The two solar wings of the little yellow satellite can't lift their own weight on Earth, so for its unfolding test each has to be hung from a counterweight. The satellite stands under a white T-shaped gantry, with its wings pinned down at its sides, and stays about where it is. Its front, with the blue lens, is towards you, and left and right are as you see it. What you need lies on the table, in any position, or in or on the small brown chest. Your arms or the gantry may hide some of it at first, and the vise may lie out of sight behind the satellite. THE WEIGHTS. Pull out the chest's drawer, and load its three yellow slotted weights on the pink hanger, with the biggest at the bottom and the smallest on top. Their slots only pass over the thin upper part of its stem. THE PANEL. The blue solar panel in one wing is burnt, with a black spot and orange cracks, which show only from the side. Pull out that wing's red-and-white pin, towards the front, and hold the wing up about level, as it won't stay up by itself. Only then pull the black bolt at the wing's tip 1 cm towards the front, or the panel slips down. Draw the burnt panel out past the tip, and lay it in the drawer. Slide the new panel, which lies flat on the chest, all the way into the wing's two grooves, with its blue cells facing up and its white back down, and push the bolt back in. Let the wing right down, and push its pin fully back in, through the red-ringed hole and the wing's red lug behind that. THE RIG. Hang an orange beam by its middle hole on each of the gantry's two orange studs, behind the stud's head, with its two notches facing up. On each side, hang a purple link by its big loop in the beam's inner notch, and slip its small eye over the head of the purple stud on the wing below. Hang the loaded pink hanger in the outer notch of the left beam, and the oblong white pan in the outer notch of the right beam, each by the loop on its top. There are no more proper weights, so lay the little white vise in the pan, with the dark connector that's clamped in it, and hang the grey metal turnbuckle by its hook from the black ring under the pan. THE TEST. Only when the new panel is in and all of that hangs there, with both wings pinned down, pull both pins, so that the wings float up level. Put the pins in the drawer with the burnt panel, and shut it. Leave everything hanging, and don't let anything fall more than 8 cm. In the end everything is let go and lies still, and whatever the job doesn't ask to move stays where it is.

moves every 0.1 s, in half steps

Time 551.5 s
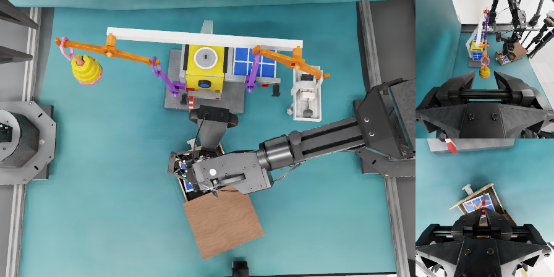C579 R501682270501598518599501486007 L428619311586551496497498400049

R506512505
R508510506
R506508505
R506508505
R506508505
R506510502
R508508503
R506508505
R506508505
R506508502
R506510505
R506508502
R505508504
R508508503
R506508505
R506512502
R503516502
R505514504
R505512504
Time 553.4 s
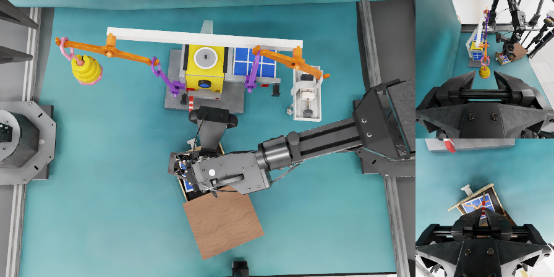C579 R501683270502598518599501486007 L428619311586551496497498400049

R503508502
R505508504
R503508502
R503506502
R503508502
R506508502
R506506502
R506508502
R506508502
R505508504
R505508504
R505506504
R505508504
R506508502
R503504502
R503506502
R503506502
R503506502
R503506502
R503504502
R505504504
R503504502
R503504502
R503504502500500500516
R502504501500500500516
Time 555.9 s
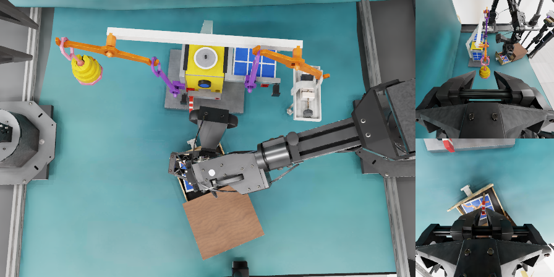C579 R501684270502598518599500486009 L428619311586551496497498400049

R501472498499500502512
R499438492499500504500
R497420488
R492410484499498507500
R486436512515494504500
